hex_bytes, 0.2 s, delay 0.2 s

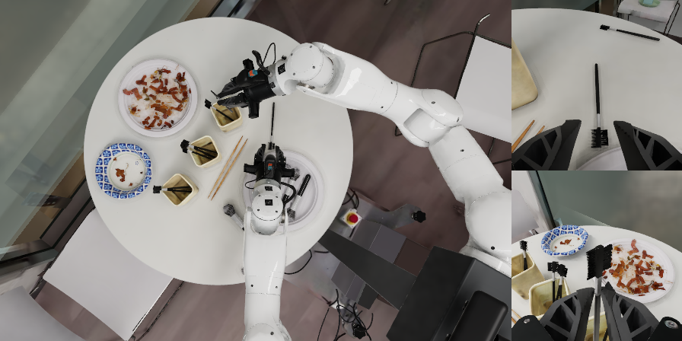R -94 856 237, -83 54 -13, -11 8 99, 4. L 45 1030 132, 5 64 77, 100 1 -8, 28. Camera 1112, 0 100 6, 100 0 0

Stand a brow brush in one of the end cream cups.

80984480F8237F8806FFF7EA8228347FD7FE7DF9F3
